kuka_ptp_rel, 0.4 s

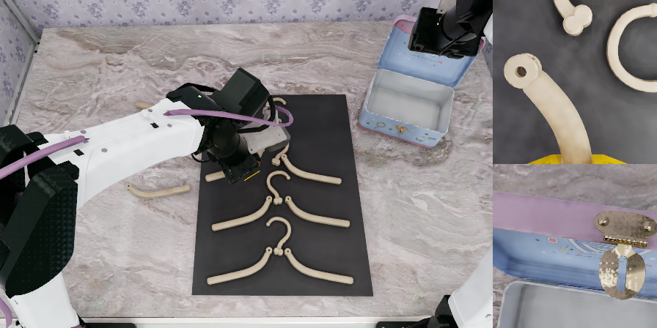R joints -1 113 105 -49 6 11, 504 -333 185, 53 -13 -84, -24 -97 0, 31. L joints -40 111 81 -41 6 22, 316 13 65, 15 -26 -95, -89 -45 -2, 11. Camera 1 -1 704, 44 2 -90, 0 -100 -2

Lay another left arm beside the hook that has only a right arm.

R: PTP_REL {A1 -0.17, A2 0.02, A3 -0.23, A4 0.58, A5 0.03, A6 -0.44}
R: GRIP(30.9)
L: PTP_REL {A1 0.06, A2 1.47, A3 0.15, A4 0.00, A5 0.25, A6 0.01}
L: GRIP(0.0)
